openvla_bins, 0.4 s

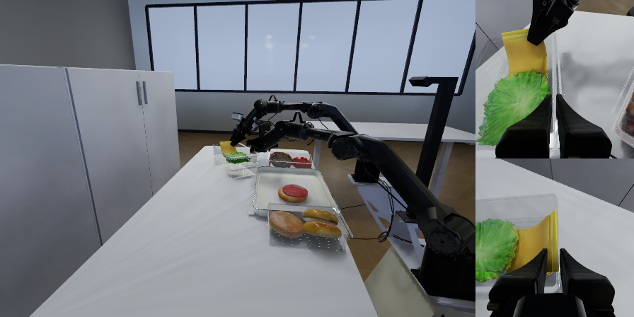R -25 -73 1151, -62 77 -14, -44 -20 88, 15. L 66 -35 1049, -48 33 81, 87 5 49, 5. Camera 398, 1 -95 -32

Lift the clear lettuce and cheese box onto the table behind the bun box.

130 103 106 128 132 133 0 127 104 104 127 130 132 0
